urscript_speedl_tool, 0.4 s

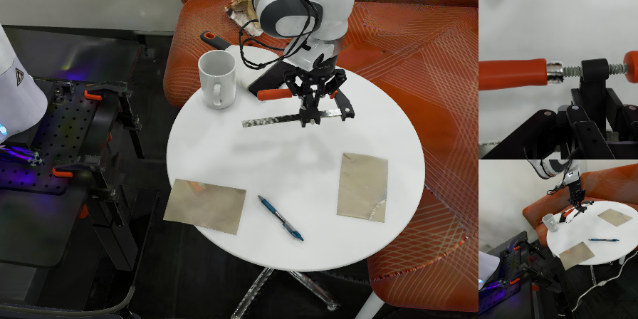R 161 832 733, -1 100 -1, 100 1 5, 26. Camera 931, 0 82 57, 100 0 0

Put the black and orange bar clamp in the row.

speedl(in_tool([0.029, 0.023, 0.080, 0.01, -0.01, 0.33]), a=5)
rq_move(255)
